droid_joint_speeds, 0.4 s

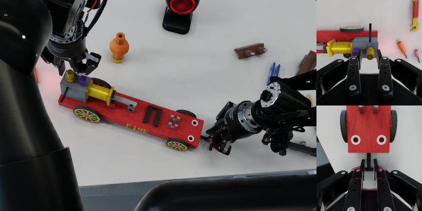R joints 81 -22 -27 97 91 -31 6, 296 -101 49, 9 25 -97, 94 -35 -1, 18. L joints -106 18 55 -62 39 -54 -9, 416 240 156, 0 -1 -100, 35 94 -1, 32. Camera 3 197 883, 41 -18 -89, -9 -98 16

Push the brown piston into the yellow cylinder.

[0.01, 0.14, -0.11, -0.11, 0.06, 0.10, 0.02, 1.00, 0.03, -0.13, 0.23, 0.04, -0.06, 0.15, -0.16, 1.00]
